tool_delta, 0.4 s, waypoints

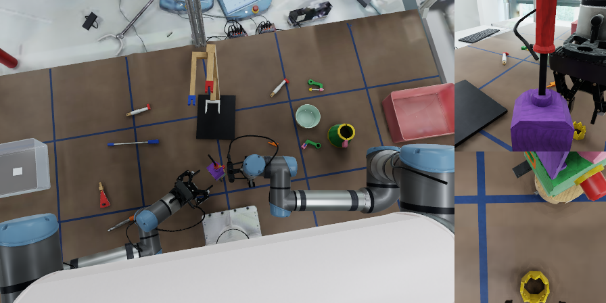R 90 1287 131, 0 100 0, -12 0 99, 48. L -101 1190 100, 67 49 56, 64 0 -77, 81. Camera 1347, -1 98 18, 100 1 0

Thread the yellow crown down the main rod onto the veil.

R505500545500500500501 L500500500500500500499
